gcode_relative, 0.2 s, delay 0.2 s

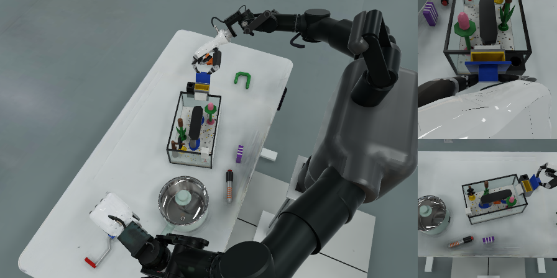R 493 -189 149, -20 74 -64, 96 27 2, 23, tips -30 102 192, -31 160 204, -32 117 142, -51 122 141, -69 129 139. L 473 389 201, 26 -34 -90, 92 -19 34, 46, tips 11 91 200, 12 166 210, 20 115 147, 38 118 146, 56 125 146. Camera 148 525 1002, 21 -46 -86, -91 -41 0

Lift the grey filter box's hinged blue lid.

T1 G91 G1 X0.1 Y-0.8 Z-0.7 A1.4 B0.6 C0.1 S0.0
T2 G91 G1 X0.0 Y0.0 Z0.0 A0.0 B0.0 C0.0 S48.5
